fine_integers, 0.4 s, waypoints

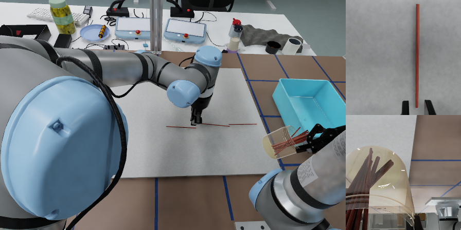R 291 -451 169, -1 86 -50, -100 -1 0, 4. L 478 -150 63, 0 1 -100, 100 -7 0, 18. Camera 4 2 711, 61 -9 -79, -5 -100 7
29114,-45054,16914,-15929,15809,9205,405,47772,-15036,6292,-22922,-21425,-62,1784

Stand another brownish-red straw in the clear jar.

29120,-45054,16911,-15906,15822,9197,0,48026,-16358,2255,-22917,-21472,-23,1754
